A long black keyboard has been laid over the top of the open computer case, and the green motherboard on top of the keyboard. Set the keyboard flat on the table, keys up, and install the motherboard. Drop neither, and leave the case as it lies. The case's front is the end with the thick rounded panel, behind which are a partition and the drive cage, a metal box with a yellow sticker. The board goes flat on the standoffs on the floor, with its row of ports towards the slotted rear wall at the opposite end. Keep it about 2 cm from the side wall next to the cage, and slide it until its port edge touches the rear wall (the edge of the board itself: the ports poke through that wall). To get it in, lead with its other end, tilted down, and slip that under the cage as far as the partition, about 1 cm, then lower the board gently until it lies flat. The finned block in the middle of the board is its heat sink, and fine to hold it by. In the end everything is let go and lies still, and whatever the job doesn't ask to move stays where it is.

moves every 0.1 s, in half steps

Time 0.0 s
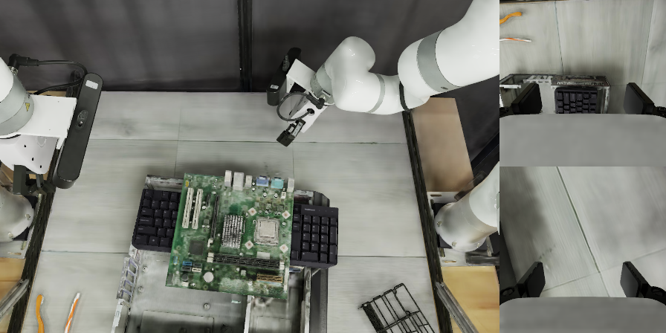C565 R524728382460592494462477411089e604602331 L416665327498600502508498600089e313613332

R495482492498504499467
R493464484499508497467
R484436472499512497475
R481420461498518496492
R475414452498522496500
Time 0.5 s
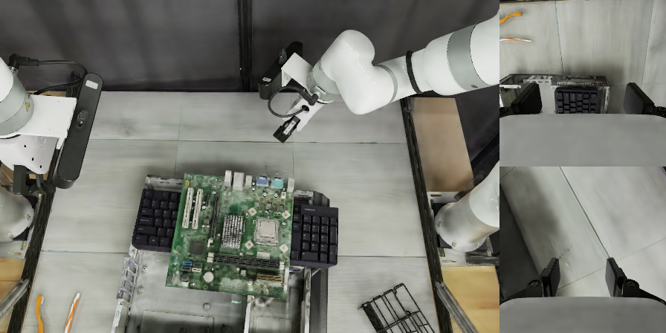C565 R521715375465593497448478417057e614600328 L416665327498600502508498600089e313613332

R472420446498524496500
R468430437499526495500
R464436435497528493500
R464440435497528493500
R463440436499526495500
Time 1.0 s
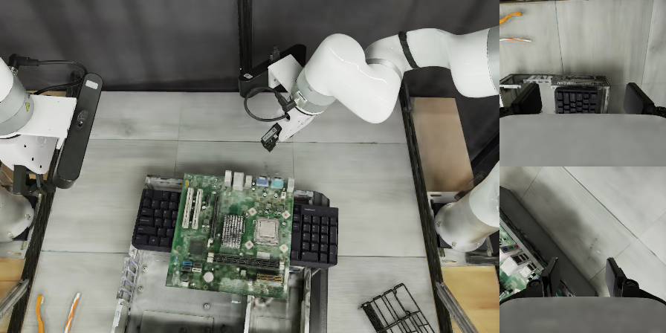C565 R514700359472596503426481436056e623598325 L416665327498600502508498600089e313613332

R466448443499522495500
R471456450499520495500
R481474473499510497500
R489490491
hold
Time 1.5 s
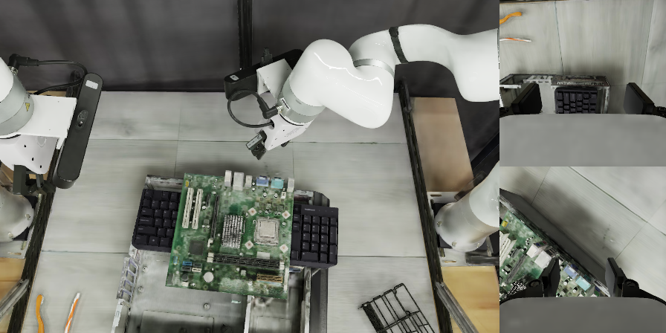C565 R510693351476597505418483445056e623598323 L416665327498600502508498600089e313613332

hold
R498502496498502499500e497500501
R491506488495508497500e486500503
R483512474490514494500e473502507
R474520461486522492500e457504505
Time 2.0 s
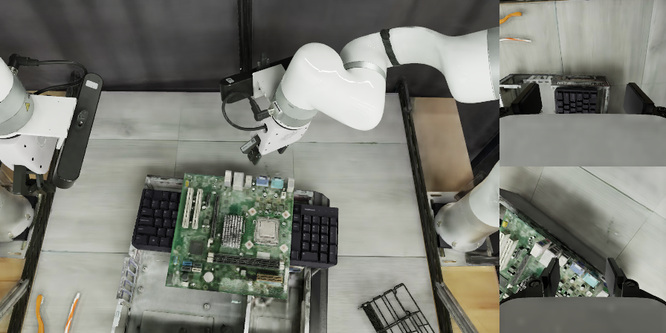C565 R508695347479598501413482454056e619599324 L416665327498600502508498600089e313613332

R468524453487528487500e446506501
R465528445489530484500e437510493
R461528437490530485500e434514482
R462526431495532485500e433518467
R463522436502534485500e437520453
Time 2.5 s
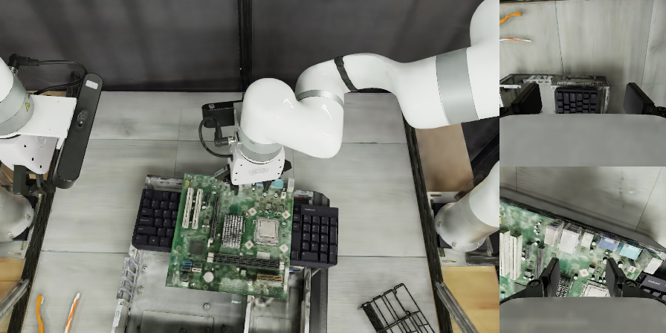C565 R500702331493600497402493484056e604602320 L416665327498600502508498600089e313613332

R464514439505532487500e446522447
R466508436508528491500e455524443
R471502436509524493500e466522443
R475498444509520496500e477520449
R481496458509514501500e487516460
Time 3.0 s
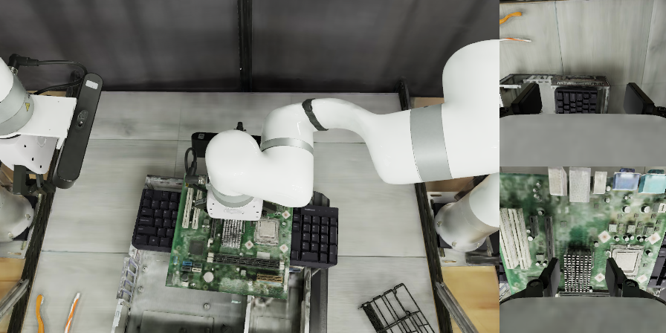C565 R493703315500600503400500508056e595607307 L416665327498600502508498600089e313613332

R488496474504506500500e494510475
R495498492e496504491
hold
hold
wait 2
R500506500
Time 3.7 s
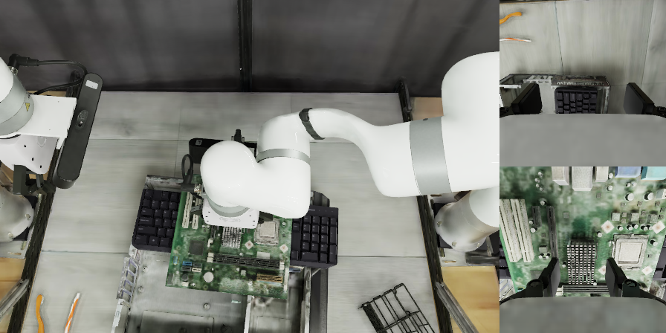C565 R492703313500600505401500510056e594608304 L416665327498600502508498600089e313613332

R500510500
R502510501
R502510501
R502510501
R502512501
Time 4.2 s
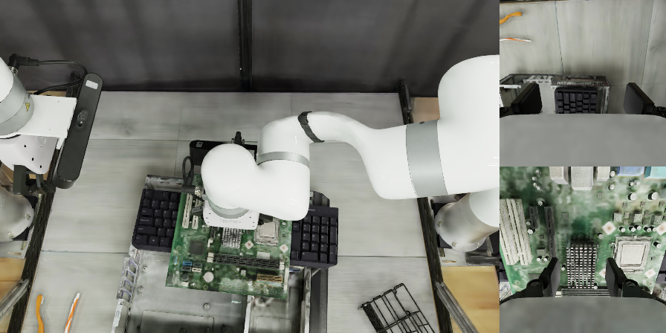C565 R492705313500600505401500510056e594608304 L416665327498600502508498600089e313613332

R502510501
R502510501
R500508500
R500508500
R500506500
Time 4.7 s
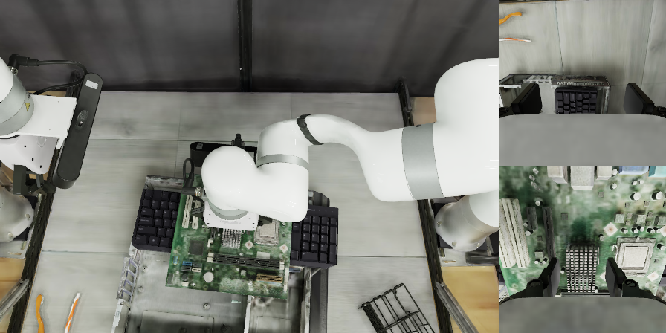C565 R492707313500600505401500510056e593609304 L416665327498600502508498600089e313613332

R502504501
R500504500
R500506500
R500506500
R502506501
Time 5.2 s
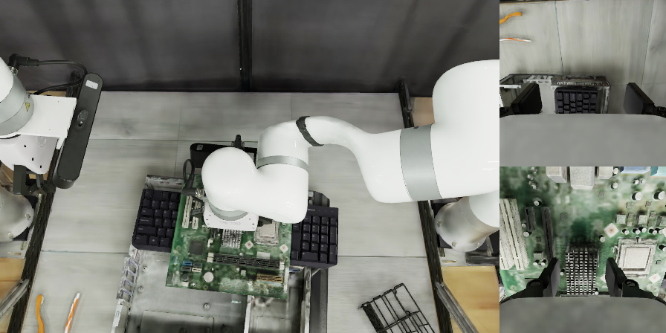C565 R492708313500600505401500510056e593609303 L416665327498600502508498600089e313613332

R502506501
R500506500
R500506500
R500506500
R500506500
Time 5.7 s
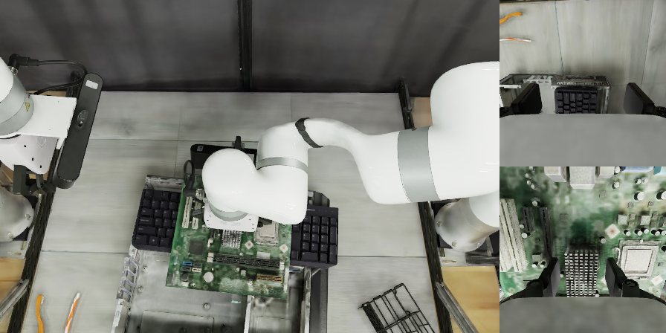C565 R492709313500600505401500510056e592609303 L416665327498600502508498600089e313613332

R502504501
hold
hold
hold
hold
R500500500500500500460
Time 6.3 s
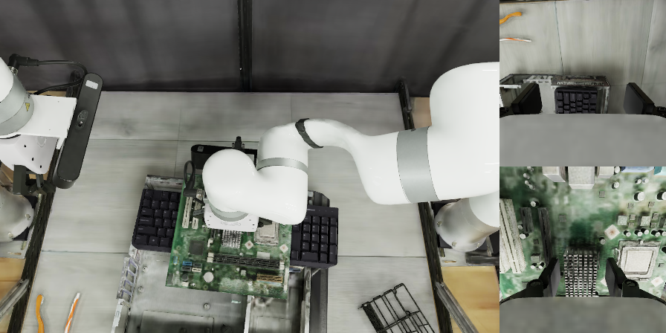C565 R492710313500600505401500510051e592609303 L416665327498600502508498600089e313613332

R500500500500500500460
R500500500500500500460
R501500498500500500464
R501500498500500500464
R500500500500502500464
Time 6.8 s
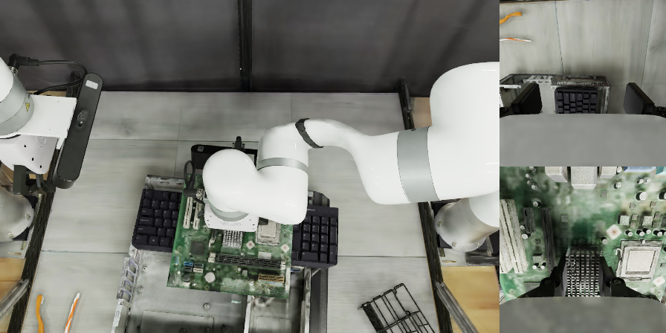C565 R492710313500600505401500510036e592609303 L416665327498600502508498600089e313613332

hold
hold
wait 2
R500486500
R500472500
R513450498499488502490
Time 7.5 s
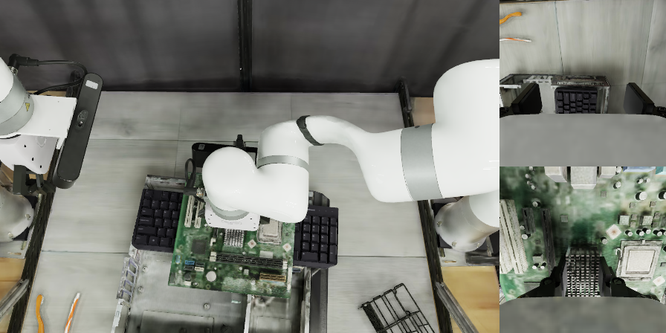C565 R493707313501600505400501509036e594608304 L416665327498600502508498600089e313613332

R527434497499476502490
R543442495497470501490
R548456494497466501490
R553464492497464501490
R553462492497464501490
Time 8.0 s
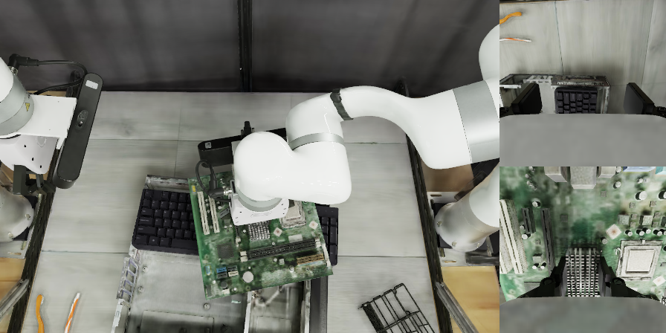C565 R505695313500600506402501479036e608601315 L416665327498600502508498600089e313613332

R555462493496464500490
R553462492496464500490
R553462492496464500490
R552462491496464500490
R552462491497464501490
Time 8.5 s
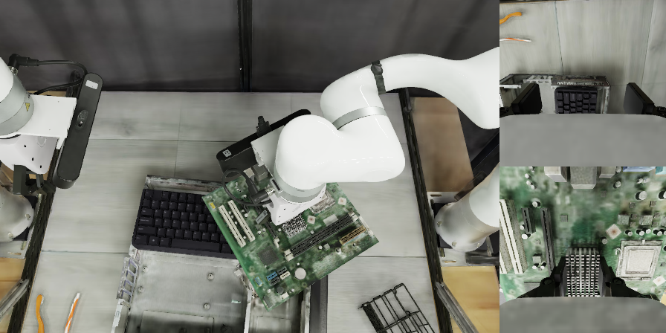C565 R519686312500600504415502447036e621599330 L416665327498600502508498600089e313613332

R552462491497464501490
R554462491497464501490
R553462492496464502490
R552462491495462501490
R551462493496464500490
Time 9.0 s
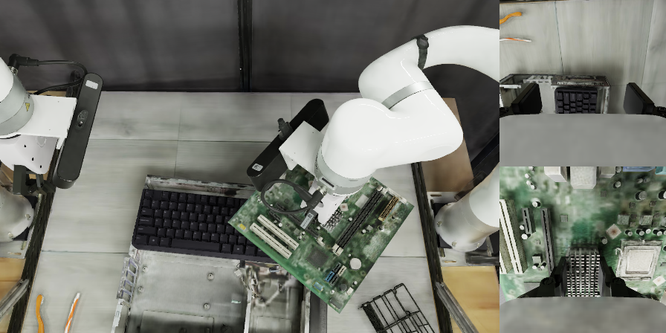C565 R532679311500600503435502424036e633601343 L416665327498600502508498600089e313613332

R551462493497464501490
R551462493499464502490
R552462494497464501490
R551462493496464502490
R551460493496464502490
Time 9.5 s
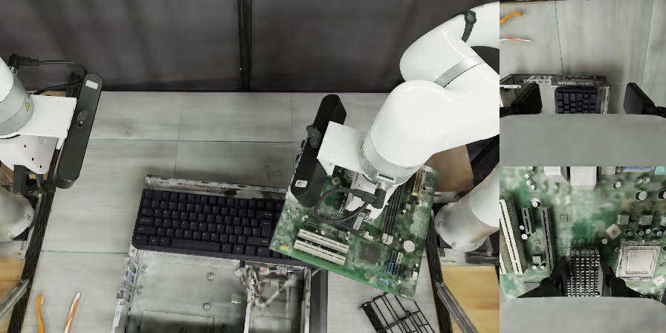C565 R547669311501600501467501405036e642608355 L416665327498600502508498600089e313613332

R552460494497462501490
R544466493499468502490
R536470494498474503490
R521482496499484502490
R504492498
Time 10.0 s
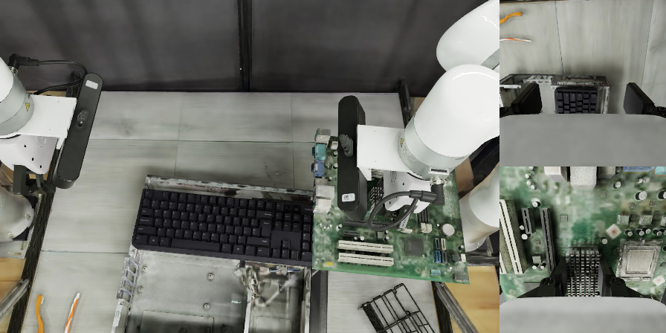C565 R556663310500600501490501401036e646613362 L416665327498600502508498600089e313613332

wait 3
L503500502e504496500
L512498503505498503500e518488501
L526498506511498504500e537476504
L541498506515498506500e555468505
L554500507518498509500e573462502
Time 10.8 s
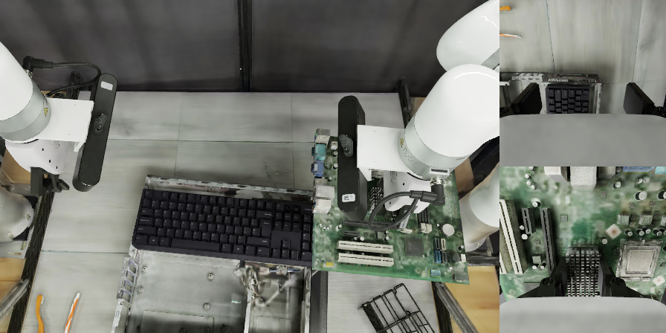C565 R556663310500600501490501401036e646613362 L422665329494599511505489599089e322608333

L569502506523498509500e590458498
L582506500525498508500e606462493
L593514492528498507500e619466487
L602522484532500505500e629476479
L609532477533502503500e637486470
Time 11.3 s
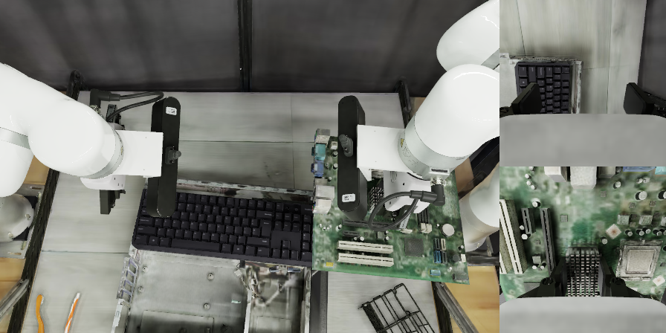C565 R556663310500600501490501401036e646613362 L445668328489592537504463593089e350601329

L614544465534504502500e637500461
L614556456532506501500e638514452
L612566445532508498500e632528446
L605574441531508495500e622542440
L596582436529510494500e612552436
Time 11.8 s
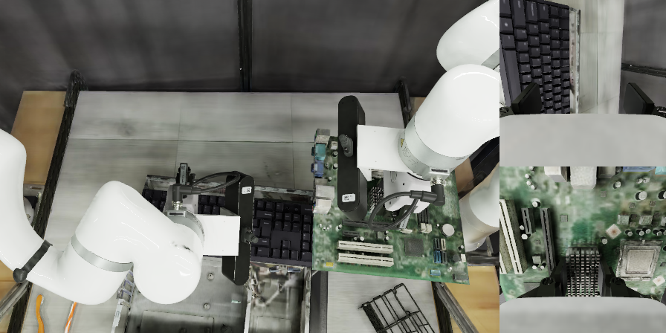C565 R556663310500600501490501401036e646613362 L473683317495577563506437577089e382606317

L584586436525510494500e598560437
L571586435521510492500e582564440
L561582441520510491500e568564445
L547576449517510494500e555560451
L534564455512508495500e541552459
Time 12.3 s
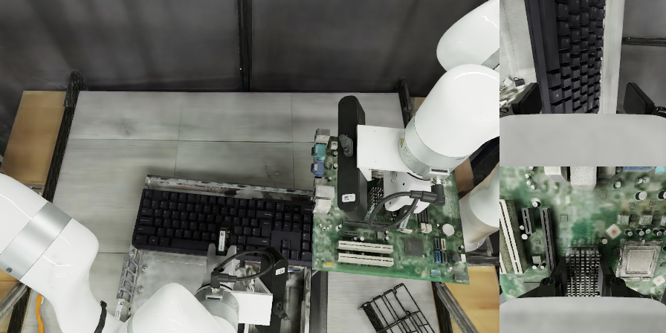C565 R556663310500600501490501401036e646613362 L489703303506564577507423564089e400620303

L522548467508506495500e526538471
L513528482505504496500e515522483
L504512493e507510492
L502502497
hold
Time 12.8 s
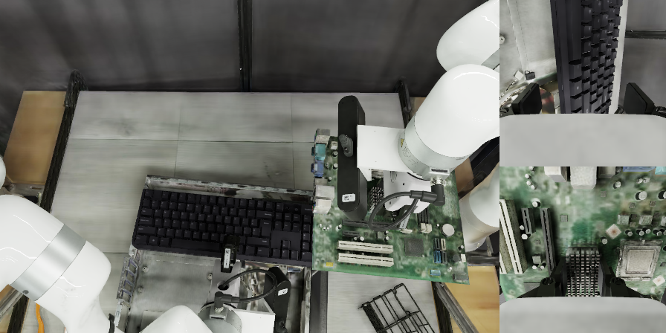C565 R556663310500600501490501401036e646613362 L492708299509562578506421561089e403625300

hold
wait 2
L501506510500500500487
L503514518500500500487
L502516524502500501490
L500516523
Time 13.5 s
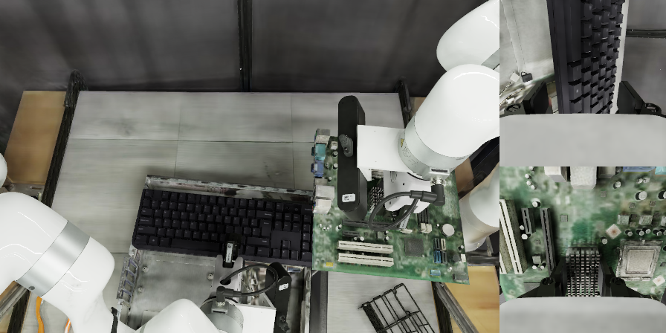C565 R556663310500600501490501401036e646613362 L492710302510561578507421561077e404625301

L499516521
L501514522
L501514522
L500512519
L500510516
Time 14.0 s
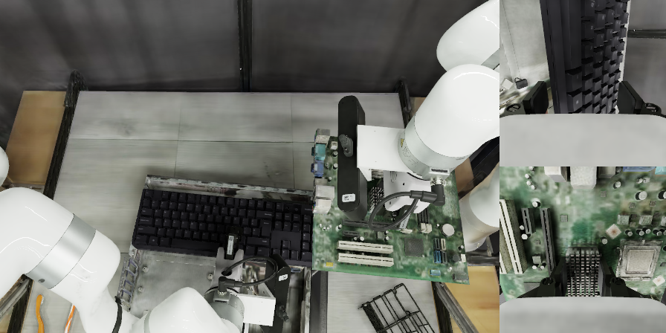C565 R556663310500600501490501401036e646613362 L493714306509561578507421561077e404625302

L501508514
L501508514
L500506512
L499506509
L499506509
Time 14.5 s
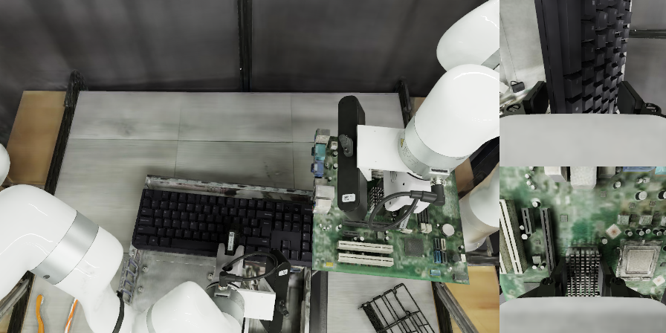C565 R556663310500600501490501401036e646613362 L493716309509561578507421561077e405625303

L501506510
L501506510
L499506509
L499506509
L500504507
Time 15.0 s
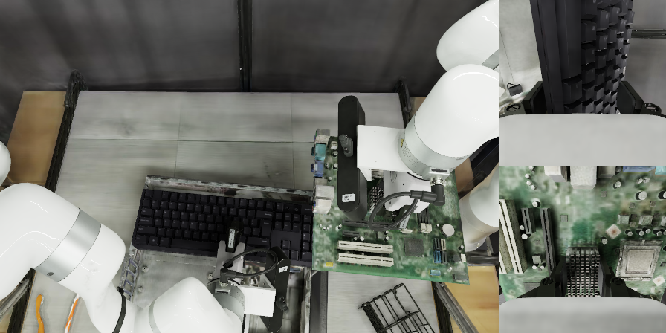C565 R556663310500600501490501401036e646613362 L493717311509561578507421561077e405625303

L500504507
L500504507
L500504507
L499504506
L499504506
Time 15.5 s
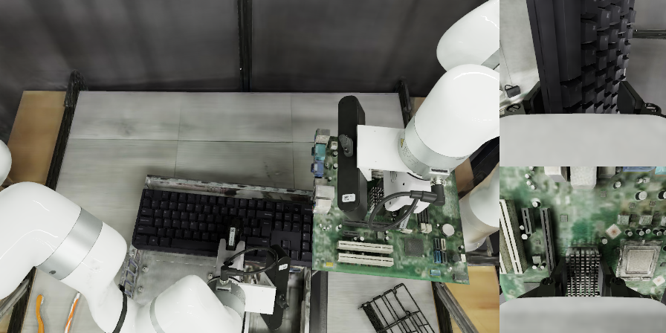C565 R556663310500600501490501401036e646613362 L493718312509561578507421561077e405625303

L500504507
L500502507
L499504506
L500504504
L501502505
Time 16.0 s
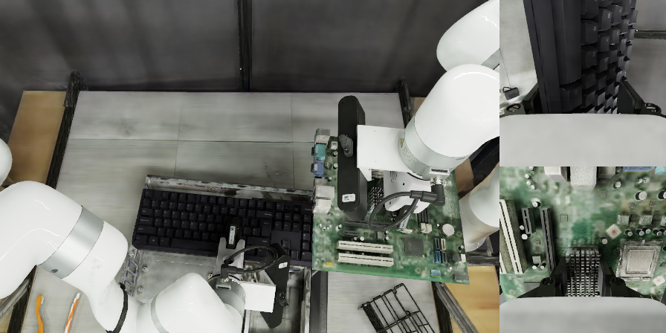C565 R556663310500600501490501401036e646613362 L493719312509561578507421561077e405625304

L500502507
L500502504
hold
hold
hold
L500482500500498500460
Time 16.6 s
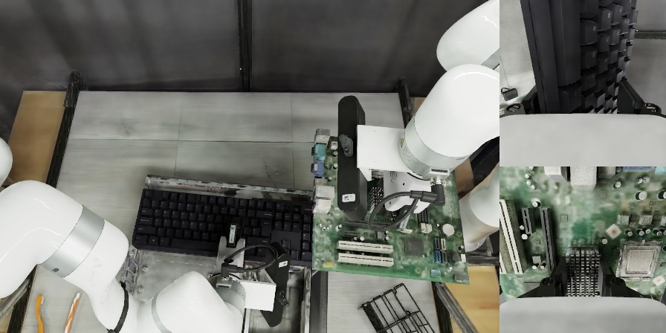C565 R556663310500600501490501401036e646613362 L493719313509561579507421561077e405625304

L499466497500498500460
L502458492498500499460
L502460489498502499460
L501464494498502499460
L499466497500500500462
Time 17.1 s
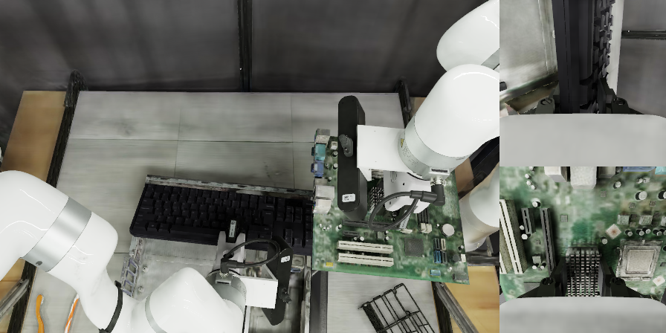C565 R556663310500600501490501401036e646613362 L493710313509561579507421561035e403622305

L501468503500500500466
L501474505498500499470
L501478510498500499473
L500482512499500502476
L500472512499500502478
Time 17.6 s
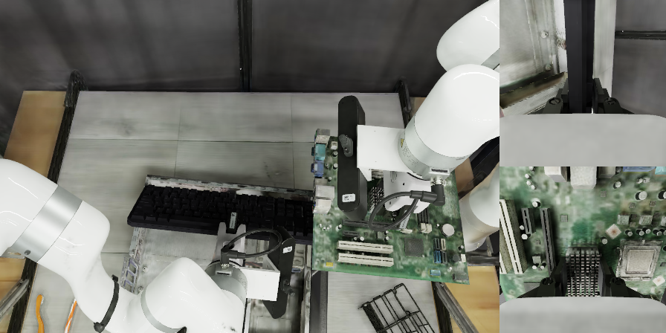C565 R556663310500600501490501401036e646613362 L494702315508561578507421561021e400619307

L499462509500500500479
L499444518501500498480
L497434528499500497480
L494438541
L494450545
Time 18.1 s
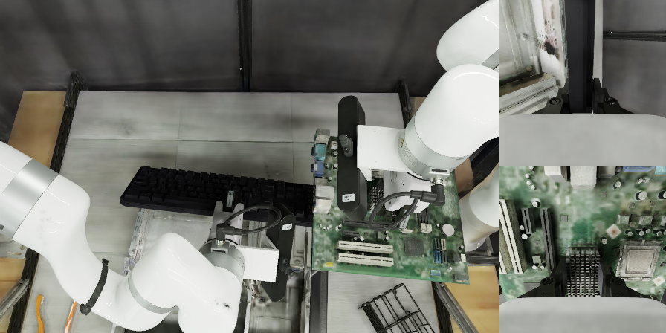C565 R556663310500600501490501401036e646613362 L493690322509562578507421561021e395614310

L495474527
L498490511
hold
hold
L500496500
L500496500
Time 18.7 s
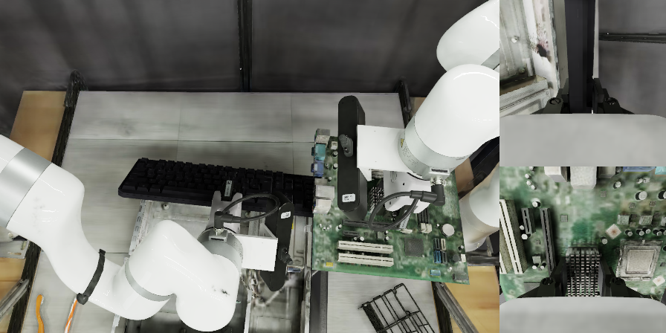C565 R556663310500600501490501401036e646613362 L492688324509562578507421561021e394612312

hold
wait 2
L505504515e502500504
L516516556503498499490e507500516
L520534614505496496490e512500530
L515556663505494496490e511498544
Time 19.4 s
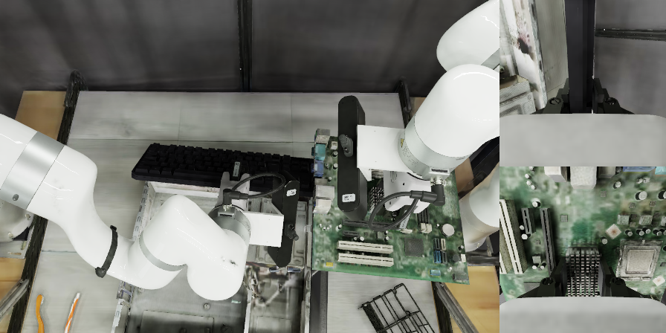C565 R556663310500600501490501401036e646613362 L497692339511560579504420560021e395612317

L496570695504492500490e512498554
L473582710502492501490e508498561
L446592705498492503490e503496565
L420598685493494508490e497496563
L406596654489494507490e492496556
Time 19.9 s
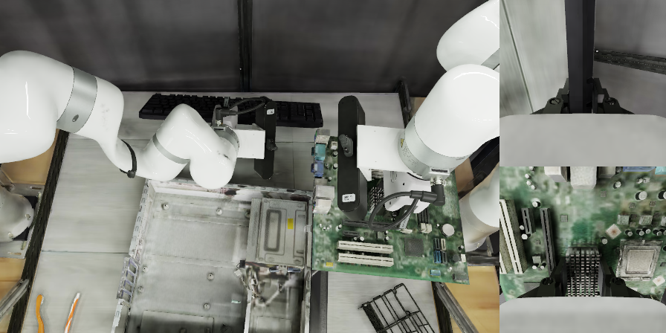C565 R556663310500600501490501401036e646613362 L487714389507562578502422562021e396612331

L403584619489494507490e490496548
L416564583490496506490e490498536
L446540544493498503490e492498521
L477516514e495498509
L496504500
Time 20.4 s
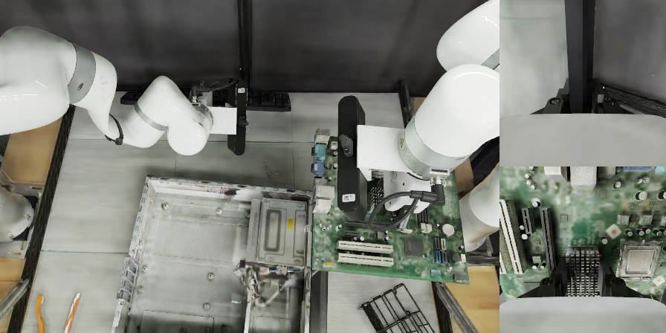C565 R556663310500600501490501401036e646613362 L473725404504567575504425566021e395611339

hold
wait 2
L499500502
L499504502
L500506500
L500506500
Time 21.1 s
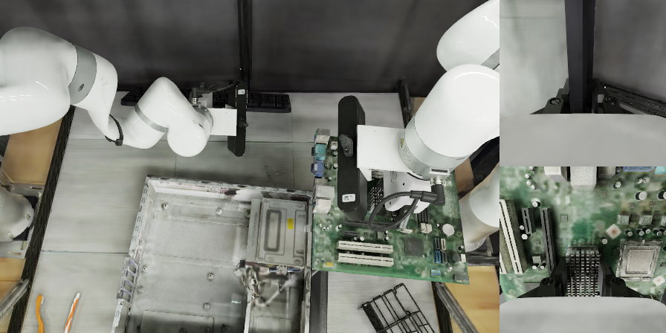C565 R556663310500600501490501401036e646613362 L473726404504567575503425566021e395611339

hold
L502502501
L502504501
L500506500
L500506500
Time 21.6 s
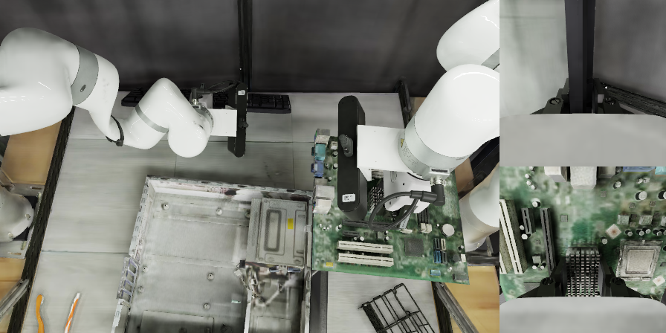C565 R556663310500600501490501401036e646613362 L473727404504567575503425566021e395612339

hold
L500504500
L500504500
L500506500
L500500500
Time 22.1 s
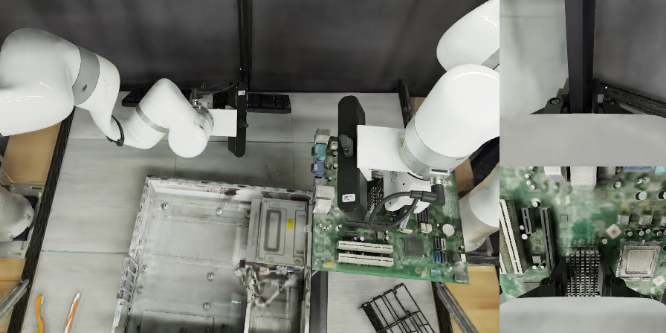C565 R556663310500600501490501401036e646613362 L473727404504566575503425566021e396612339

hold
hold
hold
L500500500500500500540
L500500500500500500540
L500502500500500500540
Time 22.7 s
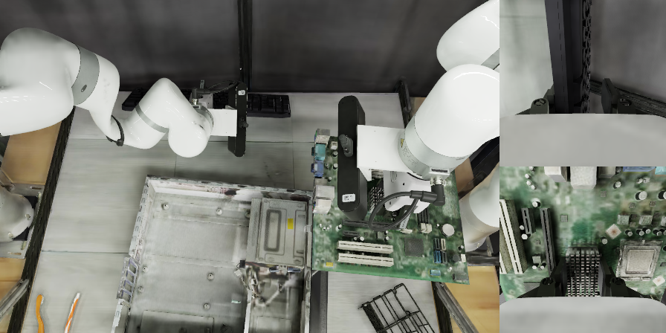C565 R556663310500600501490501401036e646613362 L473727404504566575503425566044e396612339

L500502500500500500540
L500502500500500500531
L500500500500500500520
L500500500500500500508
hold
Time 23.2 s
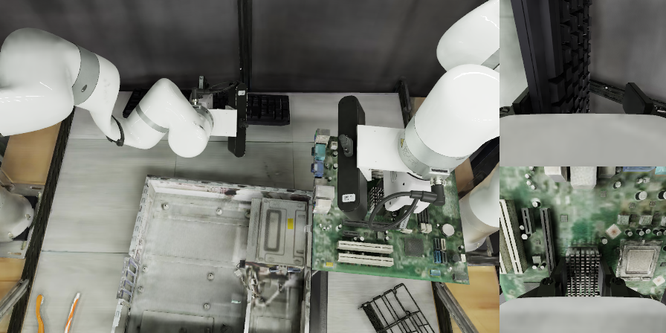C565 R556663310500600501490501401036e646613362 L473727404504566575503425566088e396612339

hold
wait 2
L500506496
L500512493
L500520488
L499524486
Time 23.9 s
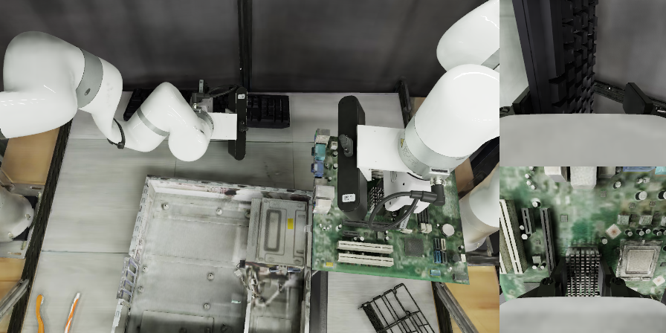C565 R556663310500600501490501401036e646613362 L473730402504566575503425566088e397613339

L500518488
L500518488
L499522486
L500518488
L499508486
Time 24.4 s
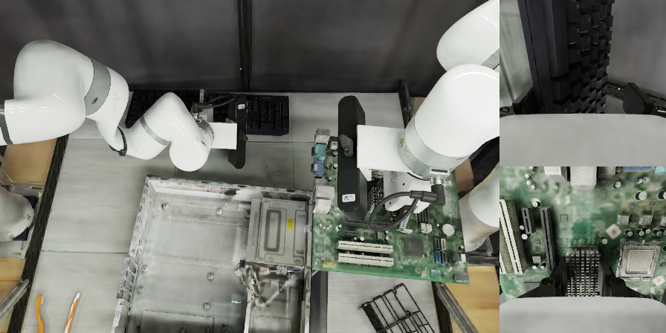C565 R556663310500600501490501401036e646613362 L473734400504567575503425566088e399615338

L499502478
L493460473
L485420475498500499500
L470404480492500498500
L451414478487500499500
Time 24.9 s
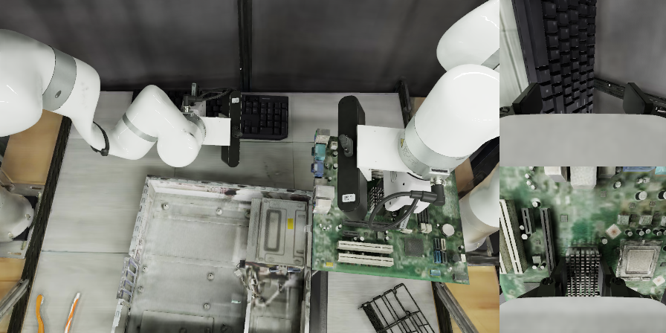C565 R556663310500600501490501401036e646613362 L468720394503570572504428569088e386607335

L430426484482498499500
L422436486478498498500
L414440488477498500500
L414440488477498500500
L416442489478498498500
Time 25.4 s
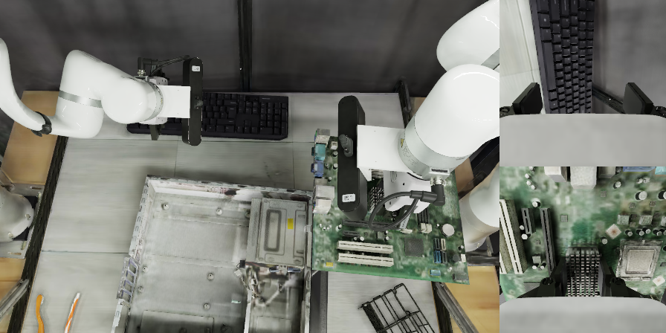C565 R556663310500600501490501401036e646613362 L450705390502582557504443582088e359600330

L416442489478498498500
L416440489475498499500
L418440489476498497500
L420440490476496497500
L419440487476498497500
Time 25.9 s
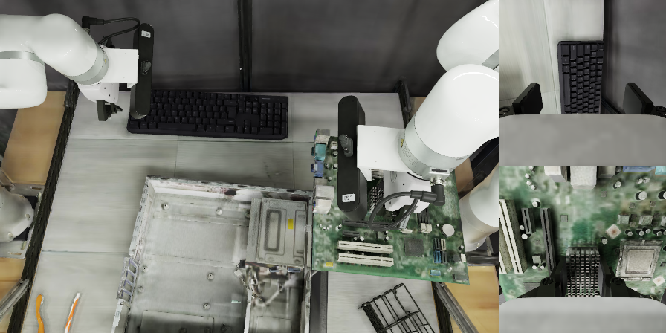C565 R556663310500600501490501401036e646613362 L426689386500594535504465594088e329605325

L433444491480498498500
L444452492483498497500
L472474497492498498500
L495490501
hold
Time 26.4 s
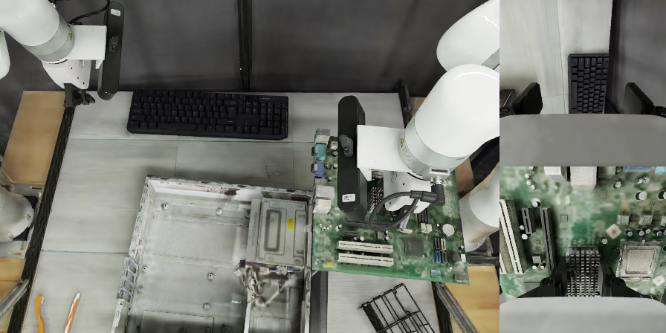C565 R556663310500600501490501401036e646613362 L417681385501596526502474596088e318610324

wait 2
R494500499e500498496
R477498491498502503490e497488482
R455496482498504508490e491474460
R432494474501504510490e482462440
R409498469502502513490e467456422
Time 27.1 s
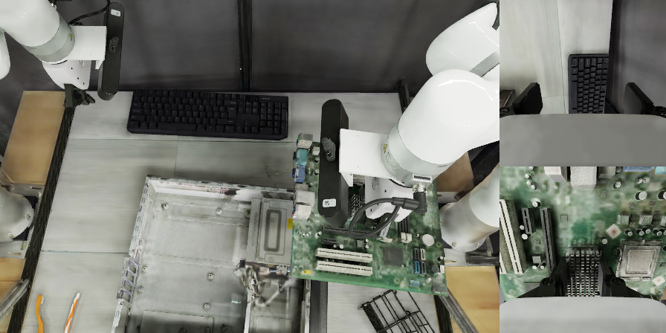C565 R545661304493600498489498401036e643607352 L417681385501596526502474596088e319610324

R388506469502502515490e456454409
R372518473502504515490e443458401
R360530477505502515490e423466398
R349544487507502516490e408476401
R344558496505502515490e397490406
